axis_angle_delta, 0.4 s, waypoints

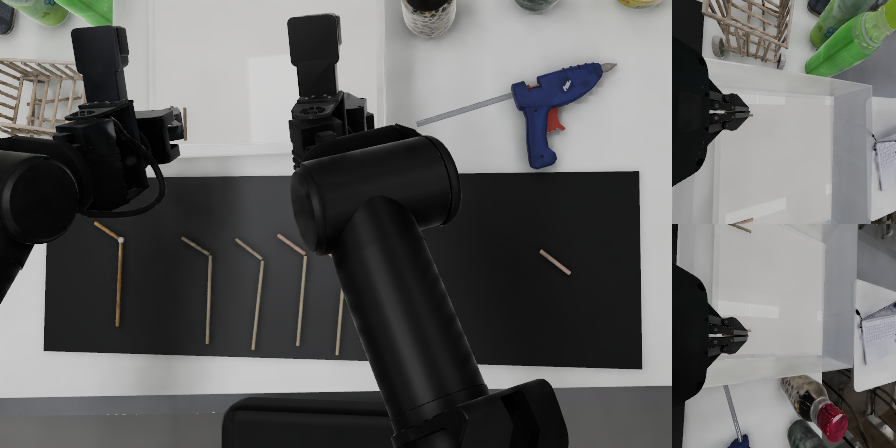R 632 -87 51, 46 1 -89, 2 -100 -1, 4. L 626 136 42, 40 1 -92, 1 -100 0, 4. Camera 444 -207 862, 5 16 -99, -1 -99 -16

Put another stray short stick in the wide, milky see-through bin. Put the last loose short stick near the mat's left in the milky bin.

right position: 0.0 0.0 0.0; rotation: 0.80 0.54 -0.24 0.1; gripper: 0.0
left position: 0.1 0.0 0.2; rotation: 0.57 -0.72 -0.39 0.2; gripper: 0.0
